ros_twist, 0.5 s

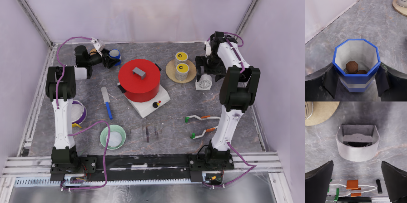R 407 -338 96, 16 1 -99, -4 -100 -2, 87. L 598 158 57, 50 -87 -5, -87 -50 4, 60. Camera -150 -31 903, 47 -2 -88, -2 -100 1

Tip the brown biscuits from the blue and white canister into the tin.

right_twist: {linear: {x: 0.000, y: 0.000, z: 0.000}, angular: {x: 0.00, y: 0.00, z: 0.00}}
right_gripper: {position: 0.087}
left_twist: {linear: {x: -0.093, y: 0.089, z: 0.030}, angular: {x: 0.57, y: 0.27, z: 0.22}}
left_gripper: {position: 0.019}
